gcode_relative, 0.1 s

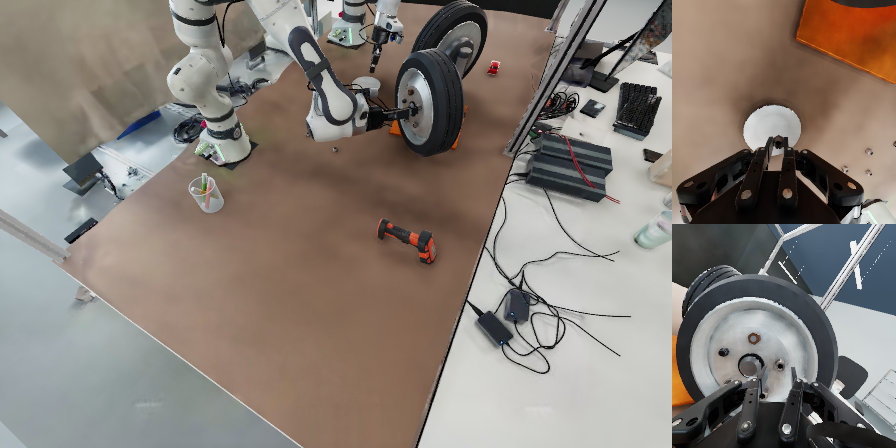R 621 -249 233, 68 74 -3, 63 -56 55, 42. L 294 148 98, -9 -25 -96, 42 -89 19, 21. Camera 853 -1130 863, -29 48 -83, 87 50 -2

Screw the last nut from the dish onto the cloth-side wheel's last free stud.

T1 G91 G1 X0.4 Y-0.6 Z0.3 A-6.4 B-6.7 C0.3 S42.0
T2 G91 G1 X-0.1 Y-4.5 Z11.3 A-3.8 B0.5 C-1.5 S0.0
